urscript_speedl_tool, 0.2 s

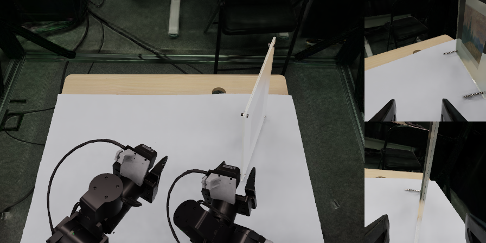R 123 661 255, 39 13 91, 89 -30 -34, 69. L -66 640 279, 49 28 83, 86 0 -51, 41. Camera 849, 0 86 50, 100 1 0

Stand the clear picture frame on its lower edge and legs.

speedl(in_tool([0.016, 0.059, -0.006, 0.05, -0.20, 0.14]), a=5) # right
rq_move(77) # right
speedl(in_tool([0.004, 0.025, 0.014, 0.04, 0.01, -0.05]), a=5) # left
rq_move(136) # left
